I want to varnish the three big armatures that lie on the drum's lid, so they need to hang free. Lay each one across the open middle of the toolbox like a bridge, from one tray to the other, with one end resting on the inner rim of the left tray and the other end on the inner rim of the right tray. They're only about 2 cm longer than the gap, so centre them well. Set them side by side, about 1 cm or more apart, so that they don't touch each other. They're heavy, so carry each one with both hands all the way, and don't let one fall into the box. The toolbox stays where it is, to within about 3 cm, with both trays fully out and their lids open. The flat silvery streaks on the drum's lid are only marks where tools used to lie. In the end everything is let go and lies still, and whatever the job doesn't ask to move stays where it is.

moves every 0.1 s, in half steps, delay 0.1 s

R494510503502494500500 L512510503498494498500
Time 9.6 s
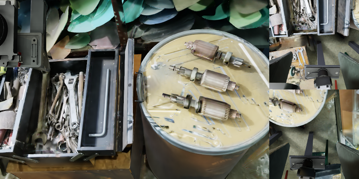C559 R568595318500588548600501497087 L442595324502588548600501495087

R490520505502488502500 L525520508494488497500
R481532508506478503500 L545536514489478493500
R473532509512470503500 L554546521487468491500
R472520503512470503500 L546544518487468491500
R468520505514468505500 L546546520487464491492
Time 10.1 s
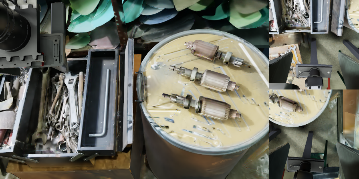C559 R567604320495589546600503505087 L450601325502591542600496502087

R465526509514464505500 L552546521489462491492
R465524507513466505500 L548542520489466493500
R463526508513464505500 L548546520487462493500
R461526510514462505500 L552548523487460491500
R465520507514466505500 L548542520489466493500
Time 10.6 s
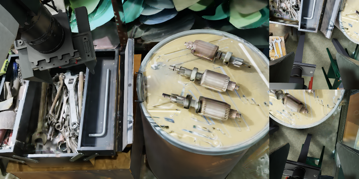C559 R563613321485587547597505522087 L460610328500594533597492521079

R463522508515464507495 L550546519487464493494
R461526510517462506495 L556550521487462491494
R463520508514466505500 L550544521489466493500
R463522510514464505500 L552548519487464493500
R461526512517462506500 L558550521489462491500
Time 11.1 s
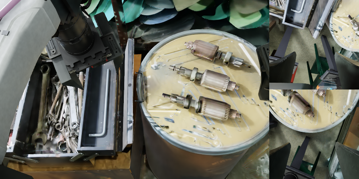C559 R558622323473584546591507540083 L471619331500597524591490540074

R465522509515466507500 L552544519489468493500
R461524508513464507500 L556548519487466493493
R459526514515462507500 L562550520487464491493
R463526511513466507500 L558542521489468491500
R463532511511464507500 L562542520489466489500
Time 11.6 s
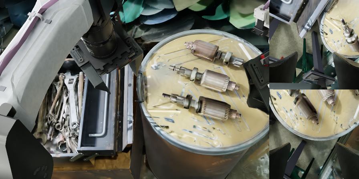C559 R553629324463581545582506557083 L481630334499599514581492558067

R461540514511462507500 L567542524489464487500
R463536511511466507500 L563534524493468487500
R463536510511464507494 L567536526491468487493
R461538514511462509494 L573534529493466487493
R463534511509466509500 L569530528493470487500
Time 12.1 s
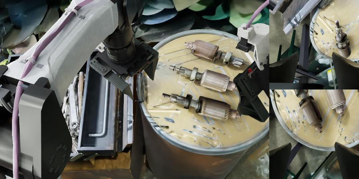C559 R549638326453579540570505572079 L491640336502600504568495573062

R463536511509464509500 L571532528493468487500
R461536514513464509500 L573532529493464485500
R463532511513466509500 L567528528493468487500
R465530507509468507500 L565528524491470487494
R467524509511470507500 L561522524493474489493
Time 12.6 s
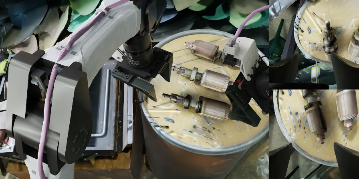C559 R544647327444576532555505584077 L502649339507600497552499585059

R469522511511474507500 L557518525495476488500
R471518509509476507500 L550514521497480490500
R474514506507480507500 L544510520499484490500
R478508506507484507500 L536502517499488492500
R481504508509486507500 L532502515499490494500
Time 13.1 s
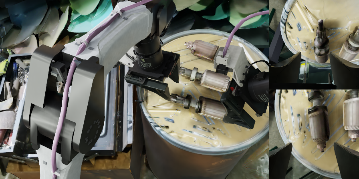C559 R542652328439575526544504590077 L508654342511599493541502591054

R479504508507488507500 L532502515499492494500
R478506506505488508500 L531504513499492494500
R478508504505488508500 L531506513499492494500
R478508506507488507500 L534506515499492494500
R480504504505488506500 L532504515501494494500
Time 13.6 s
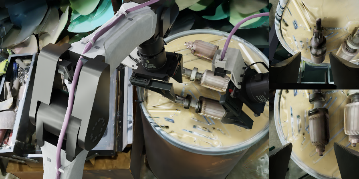C559 R541654329437574525540503592077 L511656342513599491536504593054

R482502504505490506500 L525500514503496494500
R484498503505492506500 L521496512503498494500
R484496503503494506500 L517496508
R484496503503496506500 L517496506
R484496503503496506500 L515496509
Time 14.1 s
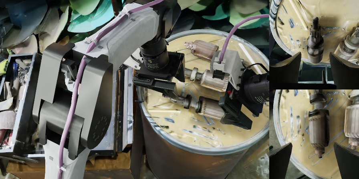C559 R540655329436573524537502593077 L513657343514599492534503594054

R488496503503496506500 L515496507
R492496503 L511498505
R496498502 L506498503
R498498502
hold
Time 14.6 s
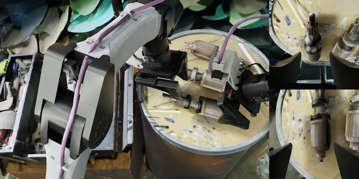C559 R538655329434571523535502594077 L515656344516598493534502594054

hold
hold
R499508516 L499512494
R497520530 L499522490
R499534528 L497540484
R500532526 L490550477494500505500
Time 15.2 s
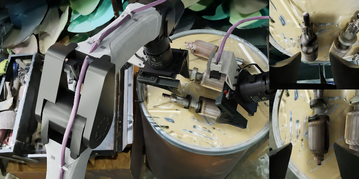C559 R538658331434571522534502594077 L516658346517598495534499594054

R502526518 L490548477492500505500
R501526510 L490542481494500505500
R500526500 L490542481494500505500
R501526494494504501500 L488540479492500505500
R501526490494504501500 L488538479492500505500
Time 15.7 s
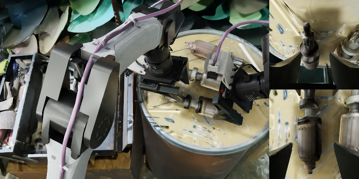C559 R538663335434571524534499594077 L516664345518598495534498594054

R501524490494504501500 L488536483492500505500
R501524490494504501500 L488536483494500505500
R501524490494504501500 L488536483494500505500
R501518490492504501500 L488528481492500505500
R501512488492504501500 L488524481492500505500
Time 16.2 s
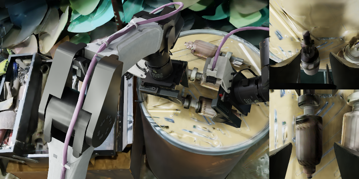C559 R538667336434571525534499594077 L516667345517598495534498594054

R501508490494504501500 L488520481494500505500
R501506492494504501500 L488516483494500505500
R501506492494504501500 L488516481494500505500
R501506492494504501500 L488514483494500505500
R501506492494504499500 L491512487
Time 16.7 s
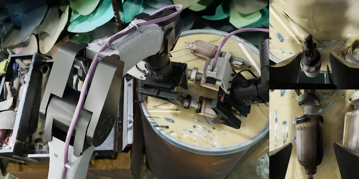C559 R537667335434571524534500594077 L516669344517598494534500594054

R501504494 L495506492
R502504496 L495504494
R502502498
hold
hold
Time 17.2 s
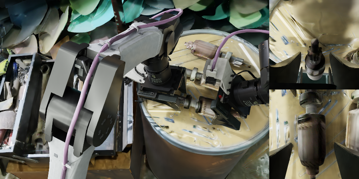C559 R537668334434571524536502593077 L515670342516598492534502594054

hold
hold
hold
hold
hold
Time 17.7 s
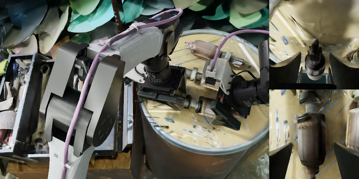C559 R538668334435572524536502593077 L515670342516598492534502594054

hold
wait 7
R500500502502500502460 L500498502500500500460
R500500502502500502460 L500498502500500500460
R500500502502500502460 L500498502502500500465
R500500502502500500460 L500498502502500500478
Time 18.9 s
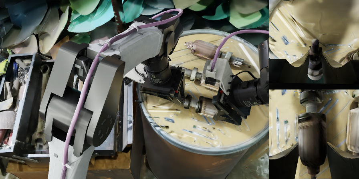C559 R538668334435572523536502593049 L515670342516598492534503594023

R500500502502500500460 L500498502500500500478
R500500500502500502460 L500498502500500500478
R500488500 L500486502
R500476500 L500474502
R500450502 L502448504
R500422502 L503422506
R503390516508500499490 L508390517508500495490
